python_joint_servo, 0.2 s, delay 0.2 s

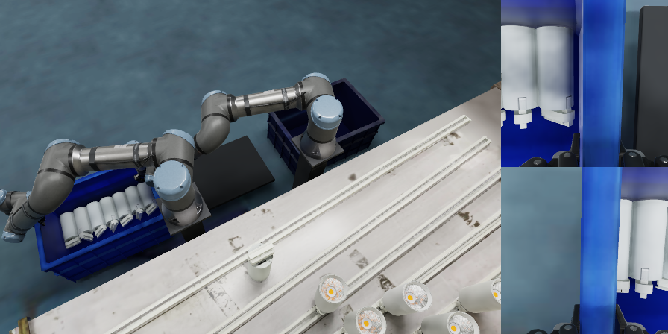R joints -206 -185 -40 -47 90 65, -468 -967 295, 1 2 -100, 2 100 2, 31. L joints 156 -189 -30 -52 90 67, -451 -391 285, 1 1 -100, 2 100 1, 31. Camera 570 -327 1803, -47 25 -85, 48 88 0
right.servo_j([-3.591, -3.224, -0.692, -0.819, 1.574, 1.137])
right.gripper.move(0.031)
left.servo_j([2.724, -3.297, -0.527, -0.902, 1.578, 1.166])
left.gripper.move(0.031)

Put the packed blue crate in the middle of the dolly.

right.servo_j([-3.607, -2.991, -0.980, -0.747, 1.576, 1.120])
right.gripper.move(0.000)
left.servo_j([2.707, -3.043, -0.868, -0.805, 1.577, 1.150])
left.gripper.move(0.000)
